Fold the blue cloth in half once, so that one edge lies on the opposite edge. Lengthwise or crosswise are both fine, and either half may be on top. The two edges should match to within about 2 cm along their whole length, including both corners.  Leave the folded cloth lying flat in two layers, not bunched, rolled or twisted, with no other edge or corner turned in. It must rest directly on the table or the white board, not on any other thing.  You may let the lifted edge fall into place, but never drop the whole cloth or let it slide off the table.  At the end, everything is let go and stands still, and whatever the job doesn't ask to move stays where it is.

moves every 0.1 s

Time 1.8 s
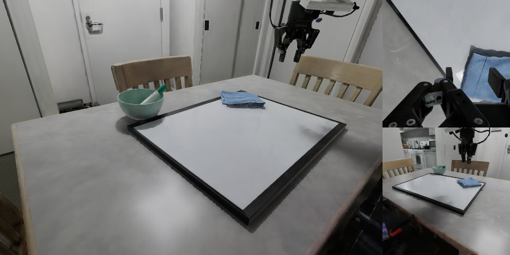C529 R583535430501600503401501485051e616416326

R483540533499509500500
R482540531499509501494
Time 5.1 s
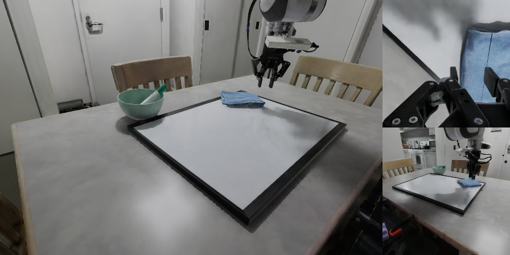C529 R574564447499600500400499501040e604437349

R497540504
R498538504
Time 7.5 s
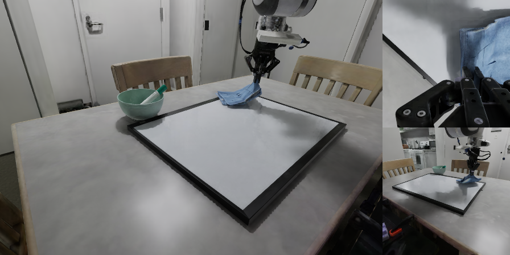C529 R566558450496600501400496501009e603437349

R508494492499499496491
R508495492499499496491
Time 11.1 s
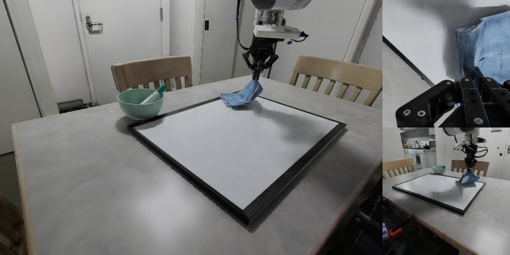C529 R562554446500600500400500500009e601435346

R455492504
R460497506
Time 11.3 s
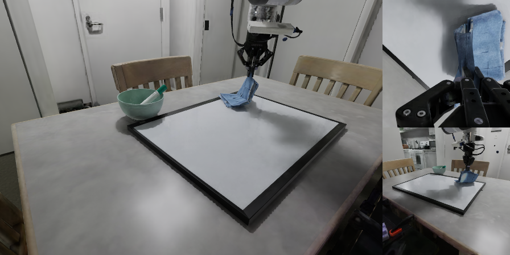C529 R556551445500600501400500500009e599435345

R458509508
R456519510
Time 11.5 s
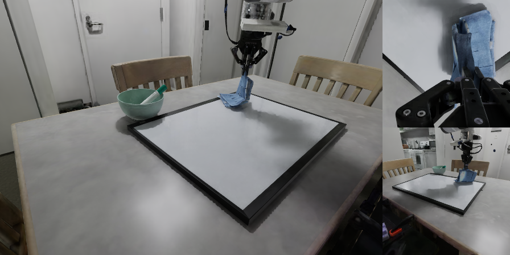C529 R551551445500600501400500500009e597437345

R458524511
R460534512
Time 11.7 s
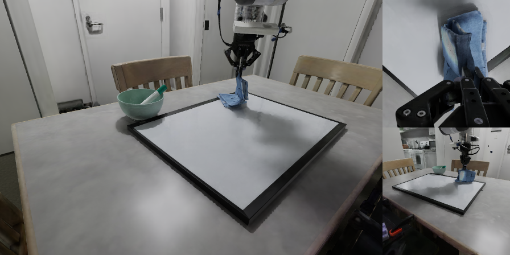C529 R545553445500600501400500500009e595440346

R462540512
R469537512
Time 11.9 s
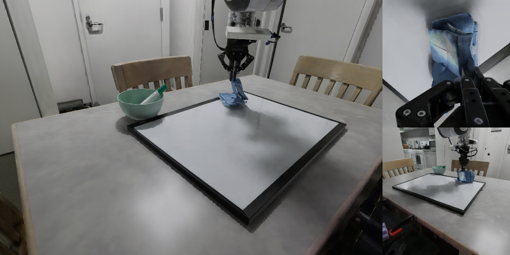C529 R541556445500600501400500500009e593442347

R476542512
R482546511
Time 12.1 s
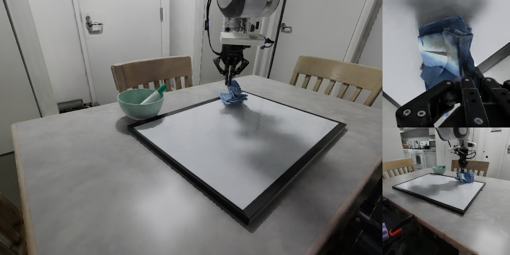C529 R537562445501600500400501499009e590447349

R489541511
R493536511
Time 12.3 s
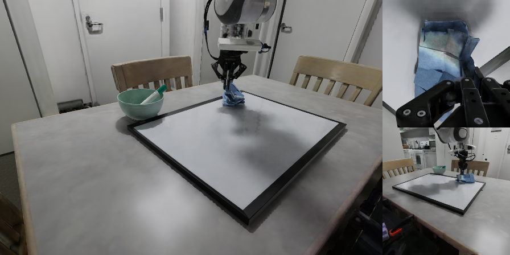C529 R536565445501600500400501499009e589450350

R494527510500501502518
R495523509500501502518
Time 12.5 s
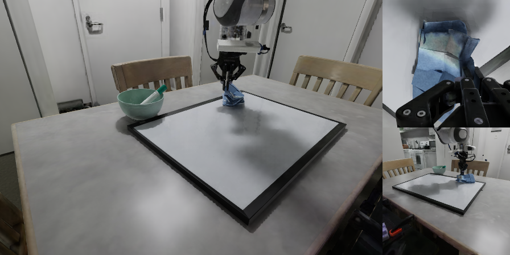C529 R536566446502600500400502499013e589451350

R496520509500501502517
R496516509500501502509
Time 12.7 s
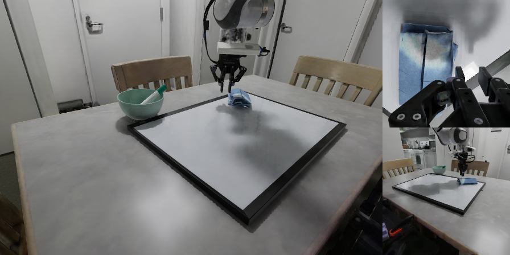C529 R537568445502600500400502499026e589451351

R496490510500501502513
R496467510500501502513
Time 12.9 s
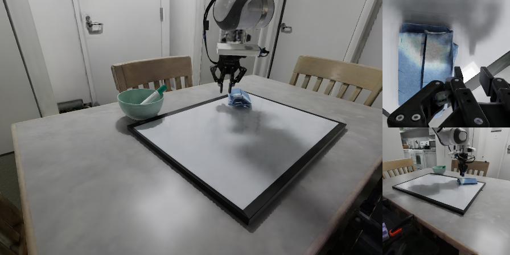C529 R536569445502600500400502500029e589452351

R500449509500501502540
R505438505499501502540
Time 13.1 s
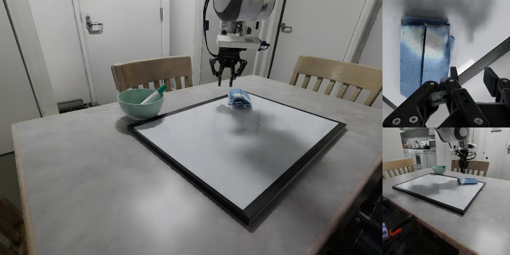C529 R536560447501600501400501500043e590449350

R509452502499500501540
R511471500498500501540
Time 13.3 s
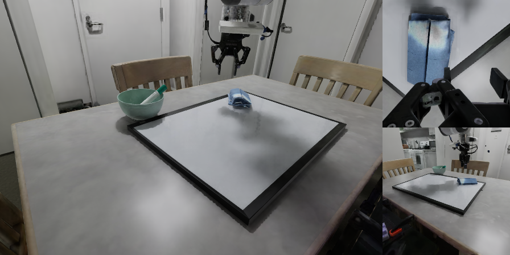C529 R536551448500600502400500500060e591445348

R513491498498500500533
R513503497498500500524
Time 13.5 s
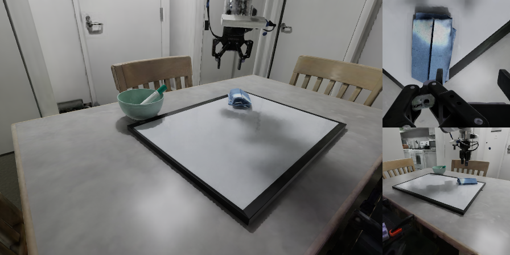C529 R538549448500600502400500501077e592443347

R511507497498499500515
R507506498498499501507
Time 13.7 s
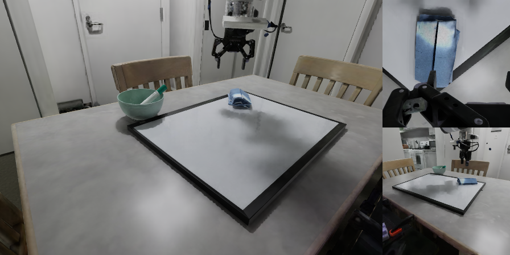C529 R539549448501600501400501501088e593443347

R504503499
R503502499
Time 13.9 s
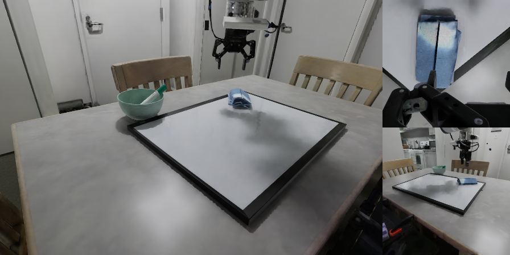C529 R540550448501600501400501502088e593443347

R502501499
R502502499
R501502499
R501502499
R501502500
R501502500
R501502500
R501502500
R501502500
R501502499
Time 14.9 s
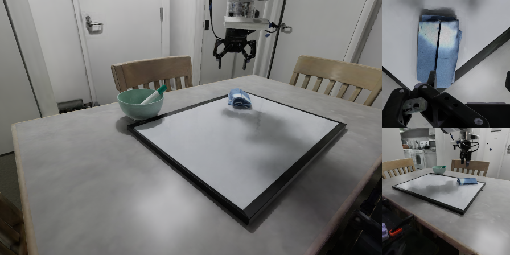C529 R540550448501600500400501502088e593443348

R500502499
R499501499
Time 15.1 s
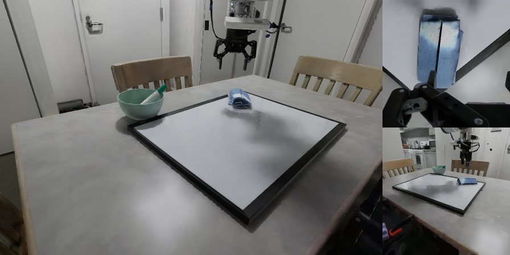C529 R541550448501600500400501501088e593443348

R497501499
R497500498
R497500498
R497500499
R497500499
R497500499
R498500499
R498500499
R498500499
R498500499
R498500499
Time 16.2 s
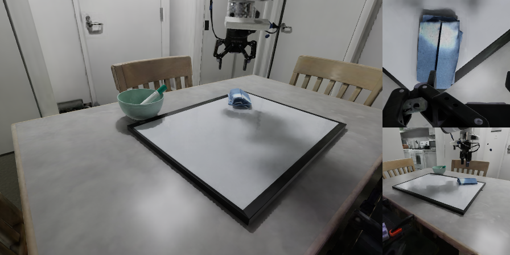C529 R540550448501600500400501501088e593443348

hold
hold
